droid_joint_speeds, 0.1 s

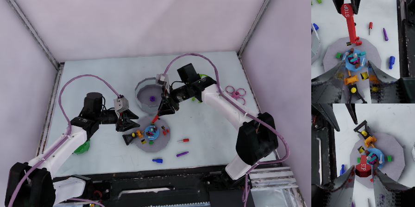R joints 26 97 78 -40 -56 -27, 284 -29 195, -8 88 -47, 91 -13 -40, 23. L joints -19 76 44 -6 60 26, 251 73 181, 10 -95 -29, -98 -14 12, 33. Camera -91 5 923, 49 -2 -87, -7 -100 -1

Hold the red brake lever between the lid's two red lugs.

[0.14, -0.08, -0.05, 0.13, 0.02, -0.24, 0.86, -0.12, 0.06, -0.02, 0.21, -0.11, -0.14, 0.60]
